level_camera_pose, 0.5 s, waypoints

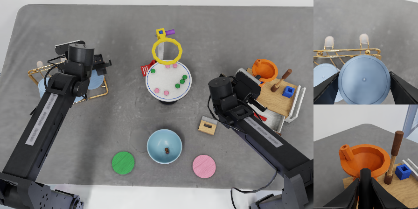R 295 803 398, 67 34 66, 71 0 -71, 15. L -247 752 438, -18 72 68, 97 0 25, 61. Camera 976, -2 93 37, 100 2 0
R574701350567534566571500429015 L438688360482572568597500525061

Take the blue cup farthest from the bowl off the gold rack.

R574701350567534566571500429000 L438682359482571568597500526019
